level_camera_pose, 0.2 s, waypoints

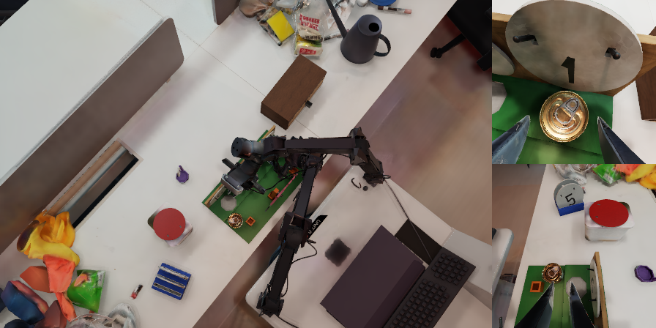R -41 1309 226, -48 62 -62, -77 5 64, 17. L 113 1454 399, -66 64 38, 49 -1 87, 74. Camera 1498, 0 97 24, 100 0 0
R490827306452562438423505564017 L528863350434564538549499587074

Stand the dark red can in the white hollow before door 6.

R490827306452562438423505564019 L527865351434564539550499587074
